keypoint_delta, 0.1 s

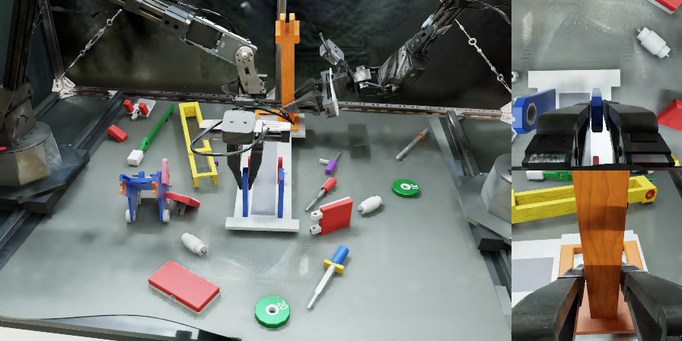R 74 495 995, -95 29 9, 8 -5 100, 22. L -18 502 701, -2 96 -29, -100 0 7, 9. Camera 587, 0 56 83, 100 0 0

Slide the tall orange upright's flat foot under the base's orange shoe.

R506498501499495524497498480 L498507504504500498485500498
